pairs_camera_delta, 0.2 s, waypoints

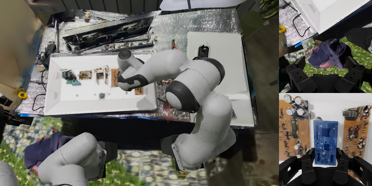R -80 -89 1108, -2 33 94, 100 -5 4, 45. L -593 115 745, -3 29 96, 87 48 -12, 85. Camera 1059, 0 -32 -95

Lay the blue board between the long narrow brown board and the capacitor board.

R: position x=+1 y=+2 z=+6 rotation rx=+0.1 ry=-0.2 rz=-0.1 grip=-40 | L: position x=+0 y=+0 z=+0
